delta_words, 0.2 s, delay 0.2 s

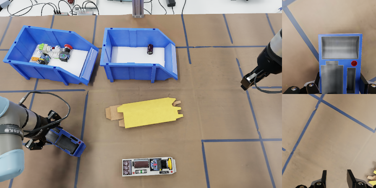R 355 544 303, 0 100 -1, -86 -1 -52, 36. L -326 712 178, 7 100 6, 50 -9 86, 61. Camera 771, 0 90 44, 100 0 0

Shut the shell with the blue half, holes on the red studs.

R tipaway 0 close 1 L right 110 up 116 away 67 tipaway 16 ccw 4 tipright 23 close 19
